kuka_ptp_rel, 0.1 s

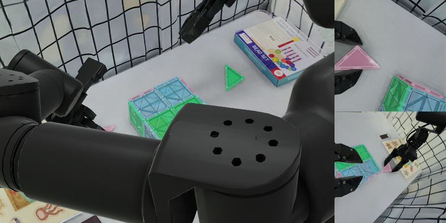R joints -88 -51 93 -90 -80 42 36, 507 -88 227, 4 72 -70, 84 -40 -37, 29. L joints -82 36 -115 -73 60 32 -24, 524 178 13, 15 -31 -94, -91 -42 0, 54. Camera -108 381 872, 53 -36 -77, -56 -83 0

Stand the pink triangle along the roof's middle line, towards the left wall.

R: GRIP(29.7)
L: PTP_REL {A1 -1.82, A2 1.39, A3 0.07, A4 -2.84, A5 0.42, A6 1.42, A7 0.30}
L: GRIP(44.2)
